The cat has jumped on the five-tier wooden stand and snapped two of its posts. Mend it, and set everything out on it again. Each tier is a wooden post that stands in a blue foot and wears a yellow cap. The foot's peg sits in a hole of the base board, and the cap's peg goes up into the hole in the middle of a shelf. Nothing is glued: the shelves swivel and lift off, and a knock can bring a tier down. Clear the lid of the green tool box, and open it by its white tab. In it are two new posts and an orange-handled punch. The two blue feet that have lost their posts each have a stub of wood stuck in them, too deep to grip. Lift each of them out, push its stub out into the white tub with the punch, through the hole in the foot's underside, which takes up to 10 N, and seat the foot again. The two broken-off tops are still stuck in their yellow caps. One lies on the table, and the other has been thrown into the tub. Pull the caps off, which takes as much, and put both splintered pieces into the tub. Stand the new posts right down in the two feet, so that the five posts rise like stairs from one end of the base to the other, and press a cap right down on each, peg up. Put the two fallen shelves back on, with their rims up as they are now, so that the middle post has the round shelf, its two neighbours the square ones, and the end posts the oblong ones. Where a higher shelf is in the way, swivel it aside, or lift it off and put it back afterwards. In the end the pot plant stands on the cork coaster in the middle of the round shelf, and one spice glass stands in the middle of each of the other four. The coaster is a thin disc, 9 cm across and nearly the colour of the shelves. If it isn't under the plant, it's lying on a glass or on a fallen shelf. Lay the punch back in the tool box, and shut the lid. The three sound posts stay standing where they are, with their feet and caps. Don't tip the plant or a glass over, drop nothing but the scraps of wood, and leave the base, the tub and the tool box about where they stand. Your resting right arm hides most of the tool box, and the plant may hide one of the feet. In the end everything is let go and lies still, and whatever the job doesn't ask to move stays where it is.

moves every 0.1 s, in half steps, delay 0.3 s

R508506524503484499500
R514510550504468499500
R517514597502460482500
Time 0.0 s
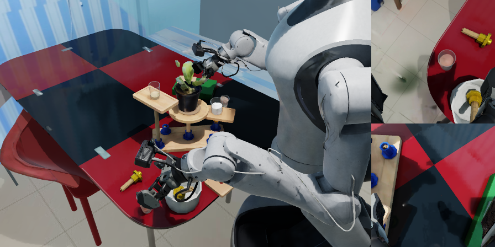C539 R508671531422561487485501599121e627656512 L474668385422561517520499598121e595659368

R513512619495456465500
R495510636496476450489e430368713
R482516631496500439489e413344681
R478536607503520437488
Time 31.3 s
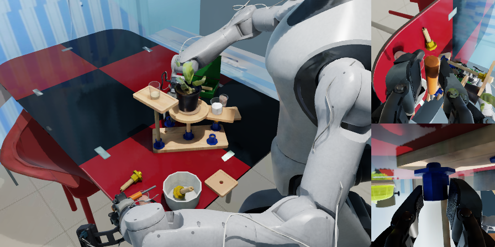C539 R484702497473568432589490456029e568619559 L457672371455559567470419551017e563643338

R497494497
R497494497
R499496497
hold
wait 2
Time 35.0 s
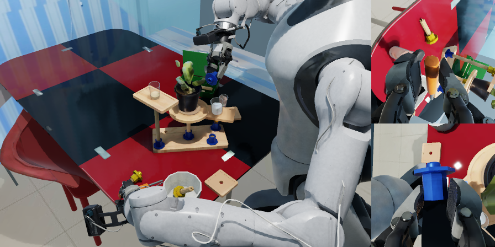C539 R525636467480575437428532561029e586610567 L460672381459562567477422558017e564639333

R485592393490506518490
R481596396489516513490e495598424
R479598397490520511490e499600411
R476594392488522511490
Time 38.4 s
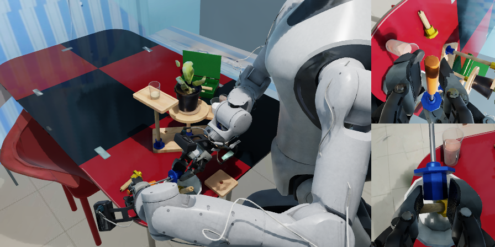C539 R495682404433558454447506585029e568659506 L466673385459562567478422559017e570641332

L525508519
L525508519
L531510526
L532510528
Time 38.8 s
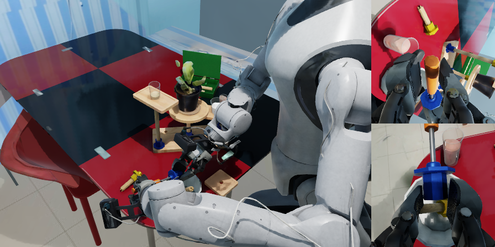C539 R495683404433558454447506585029e568659506 L468674386458562566478422559017e573642332

L519506517
L506502506
hold
hold
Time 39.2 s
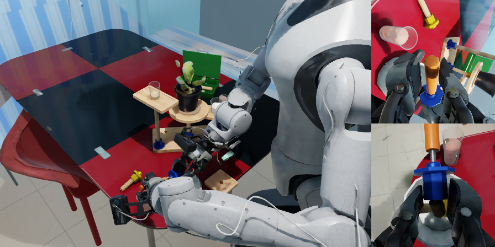C539 R495683404433558454447506585029e568659506 L474675390459562567478422559017e577643333

hold
hold
hold
hold
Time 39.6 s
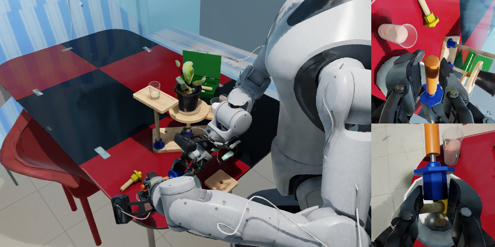C539 R495683404433558454447506585029e568659506 L474676391459562567478422559017e577643333

hold
hold
hold
L488496492
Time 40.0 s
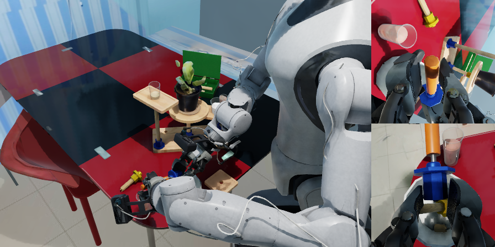C539 R495683404433558454447506585029e568659506 L474676391459562567478422559017e577643333

L476494483
L470490477
L468490476
L468490476
L468492476
L473492480497504508490
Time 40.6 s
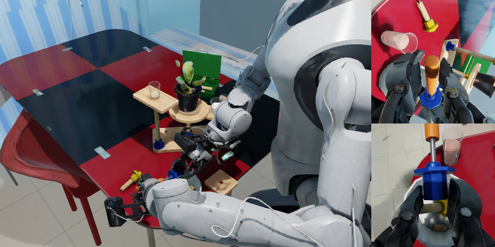C539 R495683404432558454447506585029e568659506 L470674388459562567478422558017e573642333

L476492483497510514490
R514492526497492503490 L497494503497516522490
R528482552493486508490 L514494520495520528490
R546476592491482514490e568494619 L537490545495524532490
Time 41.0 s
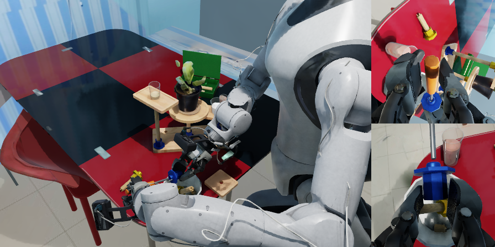C539 R495682404432558454447506585029e569658507 L464672384458560568483421559017e569641332

R562474613488480515490e590476644 L546484556495526532490
R573474625487482512490 L553480567496526530490
R574476628488484511490 L552478569496524530490
R571474629488486509490 L555478572496524528490e534516512
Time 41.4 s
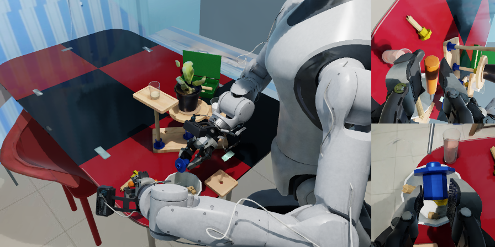C539 R502677414435549442437507577029e577656522 L467670390456553573509422562017e572642332

R569476630491488507490 L555480574499522527490e531518515
R566474631494492506490e570344616 L553474574499522527490
R564476633495492507490e546316599 L553476574499522527490
R554478636494498500490 L555474574499524527490
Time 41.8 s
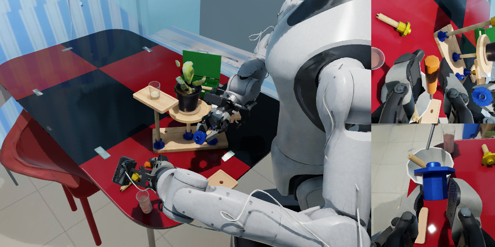C539 R516669437439536429427510568029e593640550 L477665403458546578536429561017e579644333

R547484639492504493490 L556476575499524527490
R531488634483520481490 L555472574499522527490
R520492632475532468490 L555472572499522527490
R505500620471538462490 L557472573499524527490
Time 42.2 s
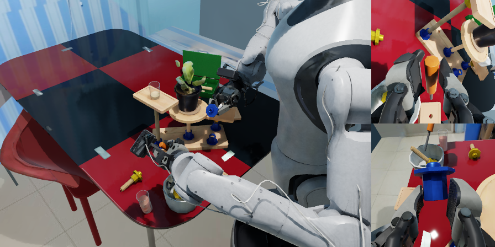C539 R526661462439525425426515565029e600607568 L487659418462539584558439554017e583646335

R491504611471540462490 L557472573499524527490e505516523
R474510599469540462490 L557472573500524530490e504518525
R462516591469540462490 L556470570500524530490
R450522576467538461490 L558472571501524528490
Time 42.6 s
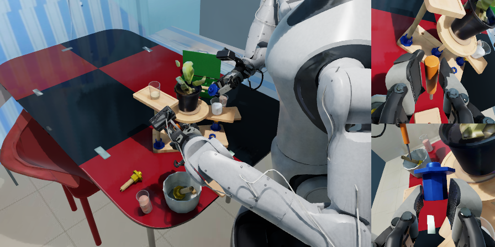C539 R528658486428524435449544574029e593578569 L497653432468533589577454544017e584647337

R445528566467538461490 L558470571501522528490
R437532552465536462490 L560472572501522528490
R435538541462534463490 L560472572502524530490
R431544529463532461490 L557472573502524530490
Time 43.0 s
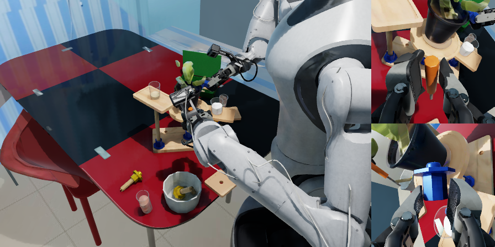C539 R519663505419535453494575566029e593574568 L509647448478527594592474530017e583651342

R431548522463530460490e507558511 L557474573500524530490
R431550510462528457490 L559472574502524530490
R435554505463528455490 L557474573502524530490
R436552495461526454490 L556476575502524530490
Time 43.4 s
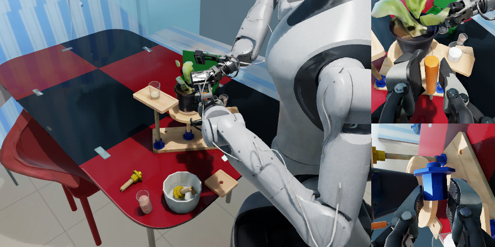C539 R509672511421547460528585544029e594581569 L519643460486523596598492516017e581653347

R436550488460526456490 L554478576502524530490
R439544481458526456490 L551482579502526530490
R442542473456524455490 L548484580502526530490
R443536463458522456490 L544488581502524530490
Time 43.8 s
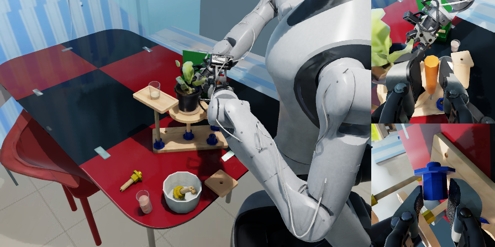C539 R498685511434564460564575515029e597601569 L530637475497520598599514500017e576655356

R449534459459520454490 L542490580501524532490e425482539
R455526448458518451490 L536496572501524528490e417474530
R456520444460516450490 L527500562499522527490
R459510435464512451490 L519504549500516519490
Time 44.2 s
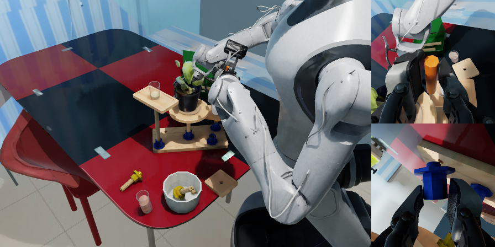C539 R490695506452572450587548485029e594627561 L538634491509519598592536485017e567656366

R462502432468510453490e408516455 L514502539500510513490
R470498445478508467490e426494476 L508506520497506508490e458476498
R479502469488504479490 L504504506e459474484
R489510490495502490490 L499508497
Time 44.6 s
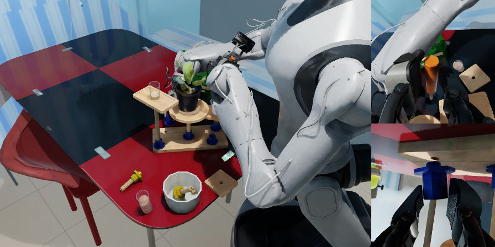C539 R484700494473570434595506468029e580640550 L543633502518520596583550474017e555652372

R497514497 L500508500
R500510500e492486510 L500506500
R501504503e493484513 L498506499e490494492
R501502509 Le490494492
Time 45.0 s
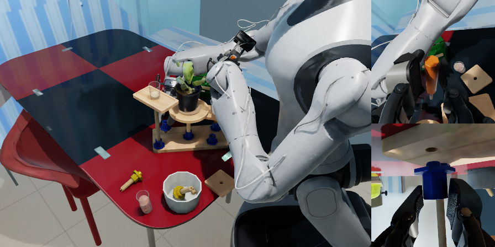C539 R481700488480568429593491466029e570639546 L544633504519521596581552472017e550649372

R497500508
hold
hold
hold
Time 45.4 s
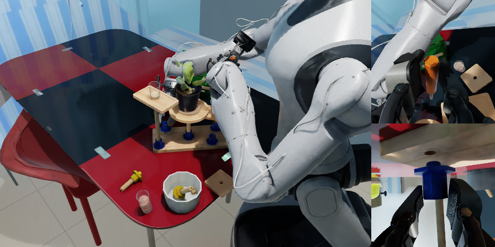C539 R481701487481568429594491466029e569638547 L544633504519521596581552472017e549648372

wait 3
R502504501
R504510501499498502490
R503512503
R502514501e492484510
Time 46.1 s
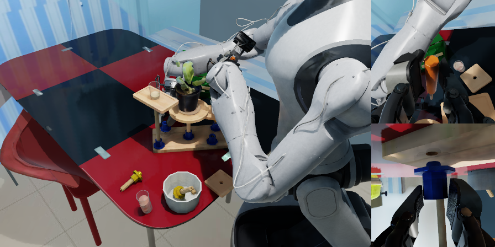C539 R481701488480567429593491466029e569638547 L544633504519522596581552472017e549648372

R501510498e489478513
R502512505
R498512506
R499516502
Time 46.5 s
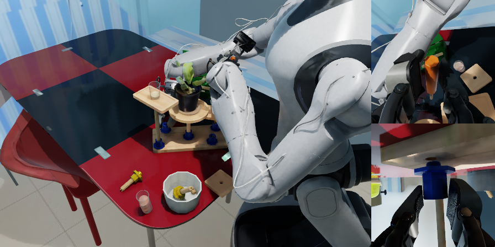C539 R481703487480566428594491466029e568637548 L544633504519522596581552472017e549648371

R502514501e494492504
R506514502e496490505
R507514505
R506514506
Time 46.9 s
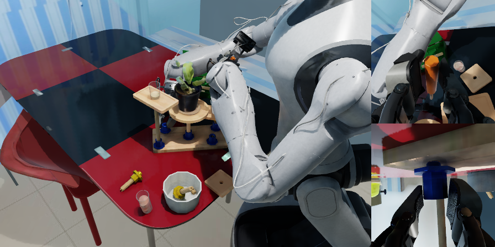C539 R480704488480566427594492466029e567635548 L544633504519522596581552472017e549648371

R508514507
R508514507
R507512505
R507512505
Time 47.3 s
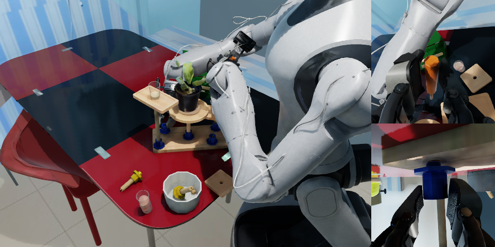C539 R480704487480566427594492466029e566634549 L544633504519522596581552472017e549648371

R507512505
R507512505
R507512505
R507512505
R507512505
R507504509
R507494511
R505498510
R501502503e495484509
R500508500e491484507
R501508503
R501506503
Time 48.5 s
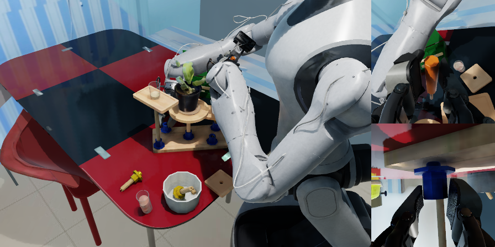C539 R481704489480567428594491466029e567633550 L544633504519522596581552472017e549648371

hold
hold
hold
R502506501 L508506490487506493490
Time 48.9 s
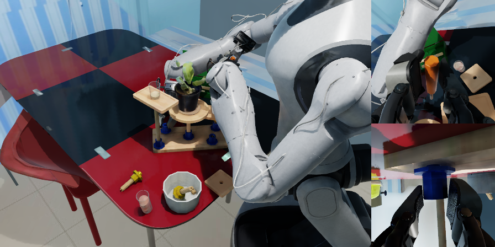C539 R481705488480567428594491466029e566632550 L544633504519522596581552472017e549648372

R500508500 L515512480475512487490
R500508500 L512508477472514488490
L511506481474514489490e441452498
R500500500500500500516e493484508 L503502491485508495490e450456491
R500500500502500501516e490480509 L495504496495502502490
